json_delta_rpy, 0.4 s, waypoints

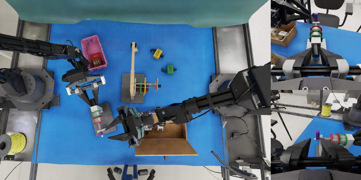R -180 75 149, -34 91 -23, 94 35 0, 25. L -63 155 113, -88 -31 -36, -33 94 -1, 18. Camera -132 -15 771, 19 0 -98, 2 -100 1

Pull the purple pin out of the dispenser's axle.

{"right": {"position": {"x": 0.4, "y": 0.4, "z": -1.4}, "rotation": {"roll": 0.5, "pitch": -0.1, "yaw": 0.1}, "grip": 0.37}, "left": {"position": {"x": 0.5, "y": -0.2, "z": 0.1}, "rotation": {"roll": 0.1, "pitch": 0.2, "yaw": -0.2}, "grip": 0.21}}
